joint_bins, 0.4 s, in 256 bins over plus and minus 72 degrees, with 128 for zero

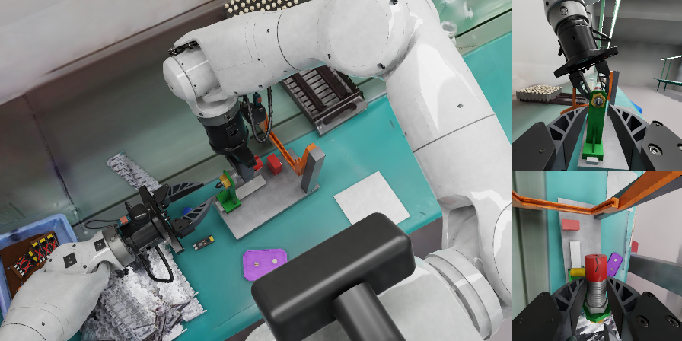R joints 10 -85 -53 -70 -115 -29 -67, 353 -52 153, -44 -4 -90, -89 -8 44, 24. L joints 45 -44 7 -71 -72 -42 -52, 349 29 157, 9 -100 1, -99 -9 10, 42. Camera 37 84 1071, 31 -17 -93, -48 -88 0

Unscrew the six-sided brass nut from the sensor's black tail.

128 128 128 128 128 128 128 0 128 125 129 127 148 116 146 121
